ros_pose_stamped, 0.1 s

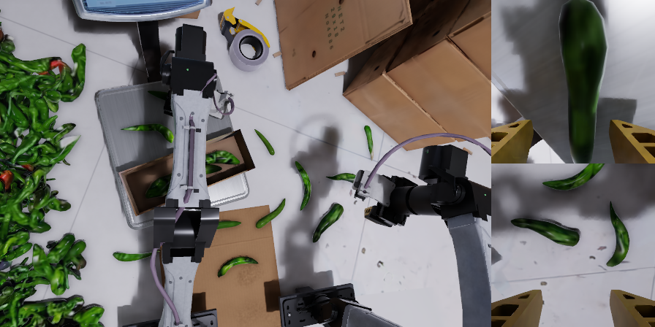R 264 -293 227, -2 1 -100, 87 -49 -2, 45. L 552 124 129, 18 -1 -98, -92 34 -18, 54. Camera 314 177 851, 9 -26 -96, -9 -96 25
right_pose: {position: {x: 0.2643, y: -0.2926, z: 0.2275}, orientation: {x: -0.864, y: -0.504, z: 0.005, w: 0.007}}
right_gripper: {position: 0.0447}
left_pose: {position: {x: 0.5521, y: 0.1240, z: 0.1292}, orientation: {x: -0.572, y: 0.815, z: -0.056, w: 0.073}}
left_gripper: {position: 0.0540}

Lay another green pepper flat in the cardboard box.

right_gripper: {position: 0.0452}
left_pose: {position: {x: 0.5469, y: 0.1227, z: 0.1089}, orientation: {x: -0.573, y: 0.817, z: -0.045, w: 0.057}}
left_gripper: {position: 0.0483}
